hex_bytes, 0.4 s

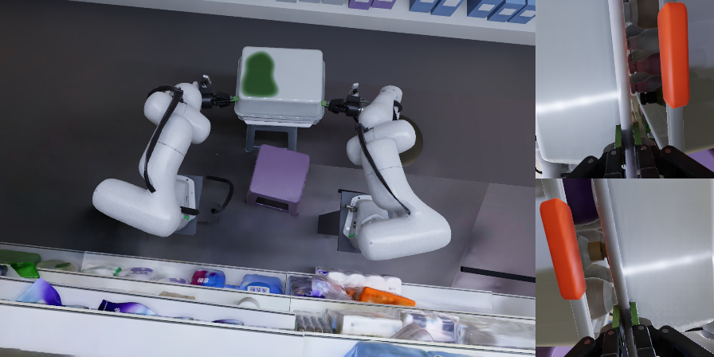R -152 1412 608, 100 2 6, 2 -100 0, 13. L 264 1408 584, -98 2 18, 2 100 0, 14. Camera 946, 0 99 16, 100 0 0

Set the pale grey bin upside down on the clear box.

7FE6DC80A8168197FEFEE80191B8047F58017FEFFF
